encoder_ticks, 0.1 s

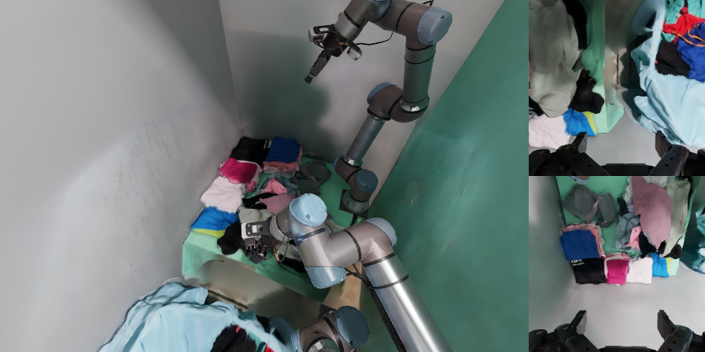R joints -43 -78 -42 -128 70 44, 370 -276 723, 49 1 -87, 1 100 2, 88. L joints 42 -125 110 -93 -70 -43, 372 267 406, 46 2 -89, 1 100 3, 88. Camera 233 546 1101, 24 -61 -75, -93 -36 0
1560,1155,1569,591,2842,2552,88,2530,621,3305,995,1255,1564,88

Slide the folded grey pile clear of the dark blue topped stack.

1543,1154,1566,596,2859,2520,88,2527,629,3300,995,1252,1547,48
